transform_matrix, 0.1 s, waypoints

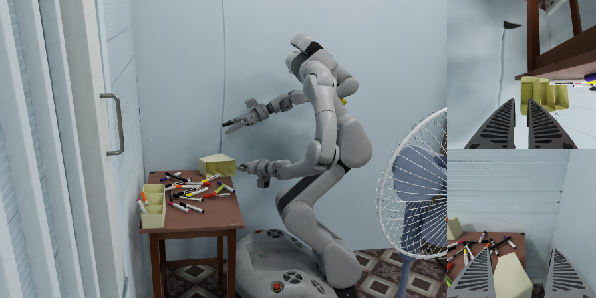R 329 -254 236, 92 1 -40, 1 -100 0, 119. L 267 -142 63, 46 -84 -27, 88 48 0, 25. Camera 559 1782 870, -10 -93 -34, -99 11 0
right matrix: 0.401 0.011 0.916 0.329 0.004 -1.000 0.010 -0.254 0.916 0.000 -0.401 0.236; gripper: 0.119
left matrix: -0.134 0.877 0.462 0.267 0.240 0.481 -0.843 -0.142 -0.961 -0.003 -0.275 0.063; gripper: 0.025

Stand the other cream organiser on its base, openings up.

left matrix: -0.154 0.879 0.452 0.285 0.287 0.477 -0.831 -0.178 -0.946 0.001 -0.326 0.050
